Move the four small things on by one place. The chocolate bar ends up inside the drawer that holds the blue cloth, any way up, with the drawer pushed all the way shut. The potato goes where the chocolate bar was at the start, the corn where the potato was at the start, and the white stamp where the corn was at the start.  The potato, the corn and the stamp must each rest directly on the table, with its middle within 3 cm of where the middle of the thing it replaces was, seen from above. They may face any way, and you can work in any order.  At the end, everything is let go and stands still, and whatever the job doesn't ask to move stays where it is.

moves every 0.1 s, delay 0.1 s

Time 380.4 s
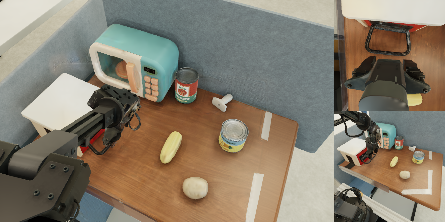C552 R474633335477596517461507408047

R562501457493495492500
R563502458493496493500
R562504459493496493500
R558509460493496493500
R554514461493497495500
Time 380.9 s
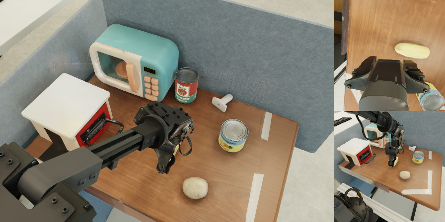C552 R503632319492599508480507402047

R534519468494500498500
R515523474495502500500
R504516482496501501500
R501509484496502502500
R501506486497502502500
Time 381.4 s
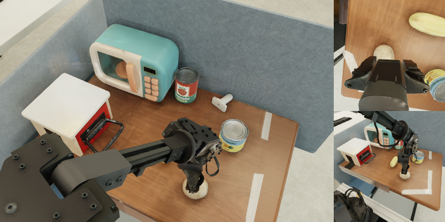C552 R515638313499600505485505401047

R500506487497502502500
R500505487497502502500
R500505487497502503500
R500503491497502502500
R499503494
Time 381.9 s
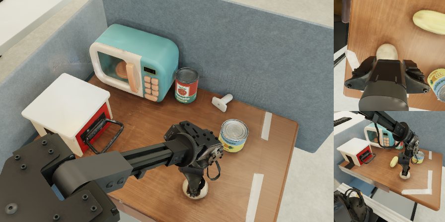C552 R515638311498600504484503401047

R499502497
R499501497
hold
hold
hold
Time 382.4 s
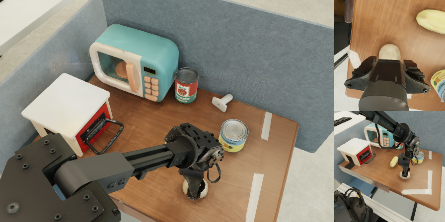C552 R515639310497600502484502401047

R500507501
R499512502
R499519501
R499523501
R499518501
R499512501
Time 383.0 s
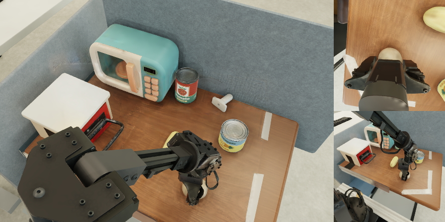C552 R515647309497600500483500402047

R500506503
R500502503
R500500503
R500500503
R500500503
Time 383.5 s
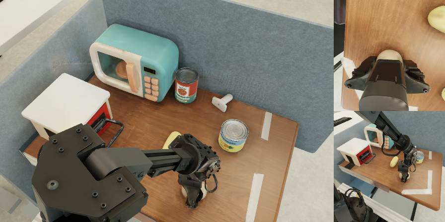C552 R515649309497600500483499401047

R500499502
hold
hold
R500500501501499499460
R500500501501500500460
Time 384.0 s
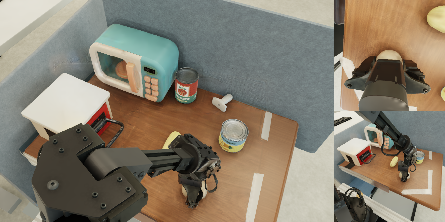C552 R515649309497600501483500401046

R500500500500500500460
R500500499500500500460
R499500499500500500460
R502489500
R504479500
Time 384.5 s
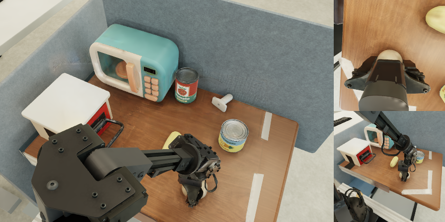C552 R515649309497600501483501401043

R511479497500507500490
R518484494501513498490
R513491493500509498490
R507495496500503499490
R504497499
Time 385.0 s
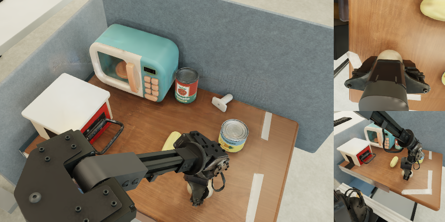C552 R517643308496600501475500403043

R504497499
R503497500
R503497500
R503498500
R502498499
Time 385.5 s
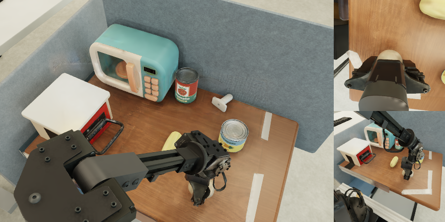C552 R518643308496600502474501403043

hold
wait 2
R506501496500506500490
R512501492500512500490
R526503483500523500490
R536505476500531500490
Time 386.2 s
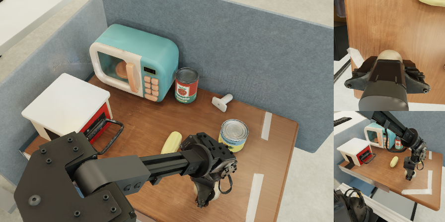C552 R522642306497600503461501408043

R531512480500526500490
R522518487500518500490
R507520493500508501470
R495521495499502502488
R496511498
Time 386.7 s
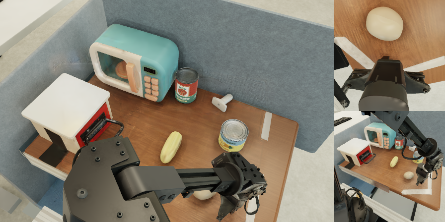C552 R534647299500600503434502425000

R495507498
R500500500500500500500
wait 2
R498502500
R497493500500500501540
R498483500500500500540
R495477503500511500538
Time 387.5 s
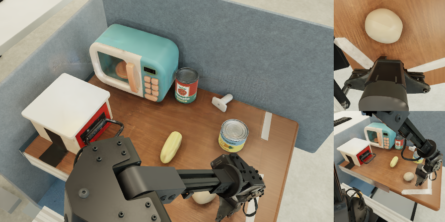C552 R533647299499600502434501425020

R493475507501521500519
R490482510501530499506
R486491511500538499500
R483495512500538500500
R483495513500538500500
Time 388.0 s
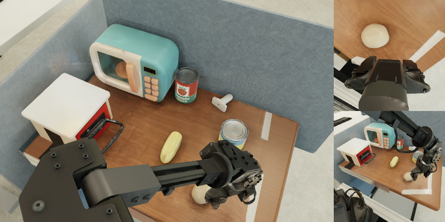C552 R529638301499600503403500475047

R484496513500539499500
R484497513500538499500
R483500512500538500500
R483501513500538500500
R486507510500533500500
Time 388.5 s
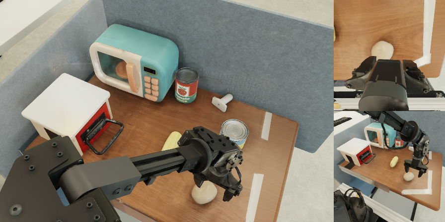C552 R522637306501600502416500554047

R489512508500527500500
R492509504499513500500
R495505502
R497502502
R497502502
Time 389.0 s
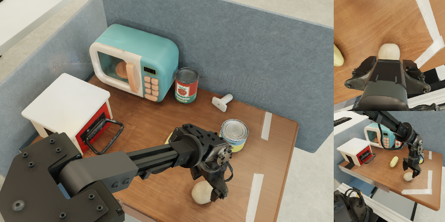C552 R520639308502600502438500578047

R497502502
R497502501
R498502501
hold
hold
hold
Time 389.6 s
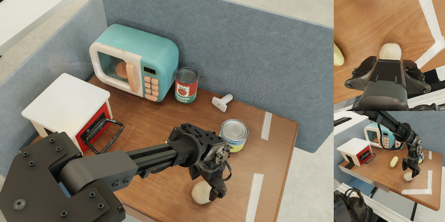C552 R519639309502600501437500577047

hold
R501507499
R502513498
R500521497
R500523497
R499519497
R500512497
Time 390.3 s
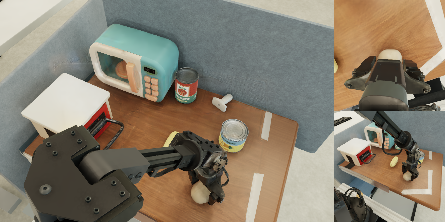C552 R519647309503600502436500577047

R500506497
R500502498
R501501498
hold
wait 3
R500500499500500501460
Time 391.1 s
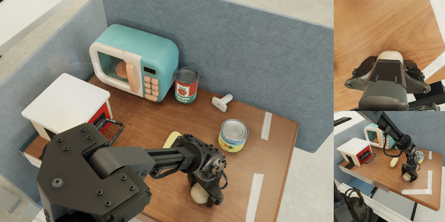C552 R519649309502600502436500577047

R501500499500500500460
R500500500500501500460
R500500500500501500460
R500500500500500500460
R502490500
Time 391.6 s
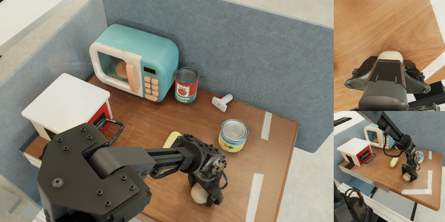C552 R519649309502600502436500577044

R503480501
R508480499500499500490
R514483497501498499490
R510490496
R505494499
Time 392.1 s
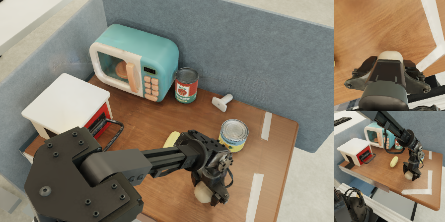C552 R521644307500600499434501576044

R502497501
R502497501
R502497501
R502497501
R501497501
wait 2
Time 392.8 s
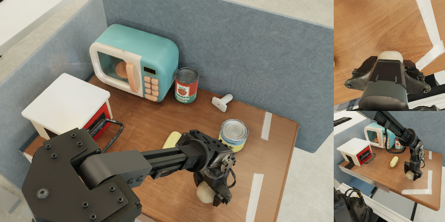C552 R522643307501600500435501576044

R510500494501498499490
R519500488501496499490
R528507482500496500490
R533514480500496501490
R518520485
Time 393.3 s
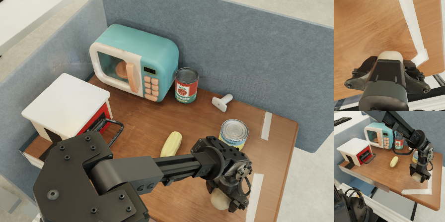C552 R530643302502600501428501569044

R502521491
R496513498
R496507499
R497504500
R498504500
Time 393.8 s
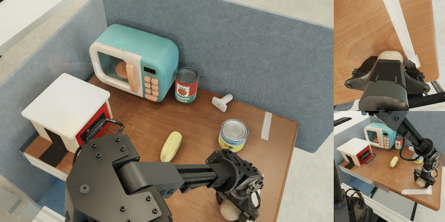C552 R534648300503600501428501569044

R498504500
R498503500
R498502500
R499502500
hold
hold
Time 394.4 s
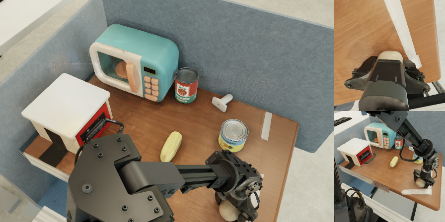C552 R533649300502600501428501570044

hold
hold
R499500500500500500514
R500499499500500500505
R502487501
R504475501
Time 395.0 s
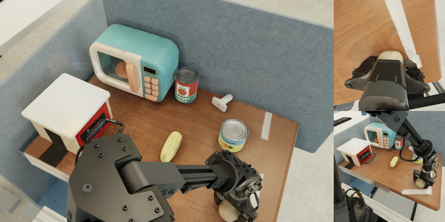C552 R533649299501600501428500570047

R496467510501497499500
R491461519501495497500
R475468536501491498500
R462477553501487498500
R454487559500484499500
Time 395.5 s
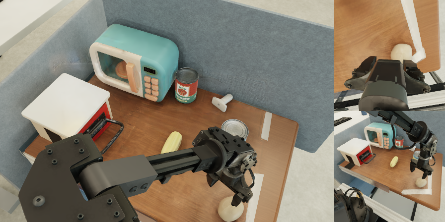C552 R526636307500600501424499565047

R453493560500484498500
R453500557500484499500
R454506554499484500500
R468513536499489500500
R481518520499492499500
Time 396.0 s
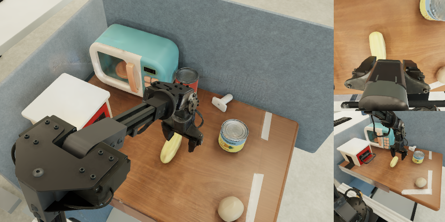C552 R505635333500600502411499546047

R493511509500497499500
R497503503
R499499502
R498499502
R498499503
R499498503
R499499502
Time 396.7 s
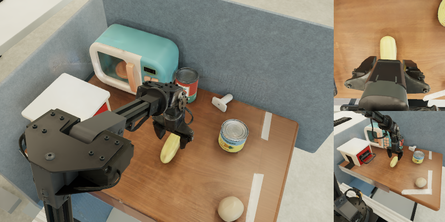C552 R502639336500600502410499543047

hold
hold
hold
R500506499500499499500
R499513498499498499500
R498521497499497500500
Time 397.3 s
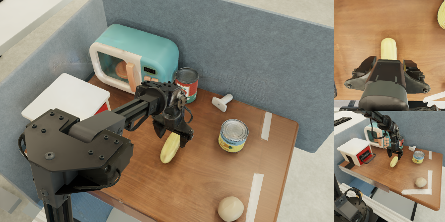C552 R503639337502600503409501542047

R498526497
R498521496
R498514496
R498507496
R499504497
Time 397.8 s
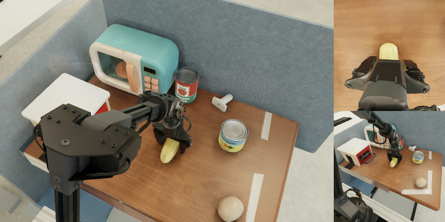C552 R503647337503600503409501541047

R499502498
R499502498
R499502497
R499503497
R499502499
R499501499
hold
